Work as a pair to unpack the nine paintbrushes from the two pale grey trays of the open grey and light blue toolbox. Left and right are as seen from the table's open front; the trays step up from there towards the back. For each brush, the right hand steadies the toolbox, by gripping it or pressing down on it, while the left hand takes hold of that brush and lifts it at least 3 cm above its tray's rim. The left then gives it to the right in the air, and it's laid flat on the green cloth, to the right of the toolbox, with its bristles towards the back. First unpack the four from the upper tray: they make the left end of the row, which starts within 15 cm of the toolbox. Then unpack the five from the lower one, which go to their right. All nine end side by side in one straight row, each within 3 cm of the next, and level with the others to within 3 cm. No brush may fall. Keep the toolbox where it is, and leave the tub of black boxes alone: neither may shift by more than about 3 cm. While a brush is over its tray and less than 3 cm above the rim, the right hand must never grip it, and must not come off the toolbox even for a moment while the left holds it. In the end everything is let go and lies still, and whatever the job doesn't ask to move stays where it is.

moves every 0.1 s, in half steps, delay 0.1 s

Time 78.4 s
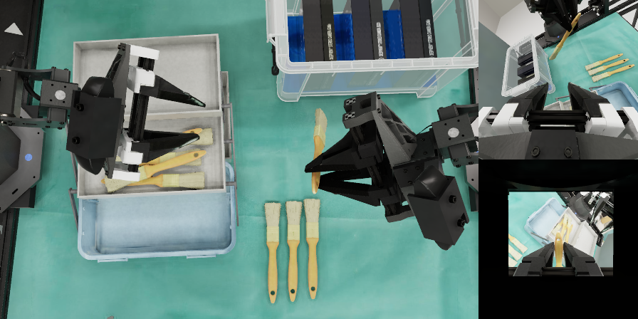C579 R518637270415550482452441565013 L484634289587549500480536409035

R532558445515476460490 L462510496482488540500
R532562445515476460490 L462510496482488540500
R530564444517476461490 L463512495485486540500
R529566445518476463490 L465512496486486542500
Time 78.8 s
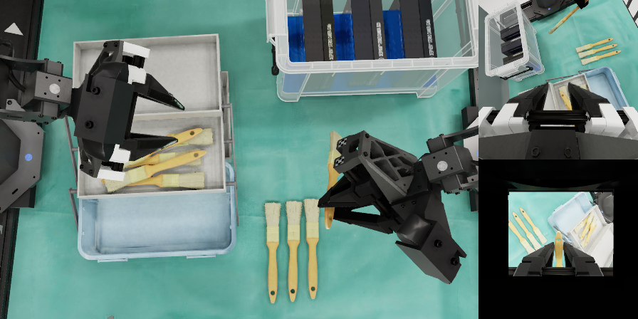C579 R524647259434571476428451550013 L476637288571571499480519404035

R519546464513484475490 L479510497493490528500
R519548467513484475490 L479512497493490528500
R521554463517482471490 L475516496491488532500
R516544470514484477490 L480514499493490525500
